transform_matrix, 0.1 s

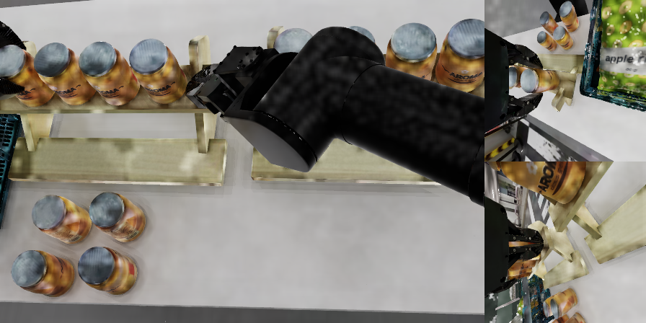R 554 22 153, 43 58 -69, -80 60 0, 0. L 575 303 194, 4 -34 -94, 99 15 -1, 65. Camera 158 -192 853, 35 19 -92, 4 -98 -19
right matrix: -0.414 -0.800 0.435 0.554 -0.552 0.600 0.579 0.022 -0.724 0.000 -0.690 0.153; gripper: 0.000
left matrix: -0.143 0.989 0.040 0.575 0.930 0.148 -0.338 0.303 -0.340 -0.011 -0.940 0.194; gripper: 0.065

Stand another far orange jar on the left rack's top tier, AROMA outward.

right matrix: -0.426 -0.802 0.419 0.547 -0.568 0.597 0.566 0.019 -0.704 0.003 -0.710 0.142
left matrix: -0.142 0.989 0.044 0.578 0.929 0.149 -0.338 0.303 -0.341 -0.007 -0.940 0.191; gripper: 0.052
